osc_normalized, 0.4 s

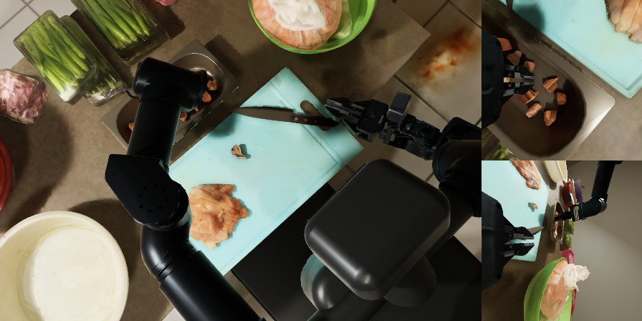R 253 -234 132, 90 32 -28, 32 -95 -6, 9. L 542 53 27, 8 -1 -100, 80 60 6, 8. Camera 206 108 1012, 11 -11 -99, -68 -73 0

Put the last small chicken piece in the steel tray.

[0.000, 0.000, 0.000, 0.000, 0.000, 0.000, 0.82, -0.058, -0.049, -0.016, -0.005, -0.001, -0.001, 0.87]
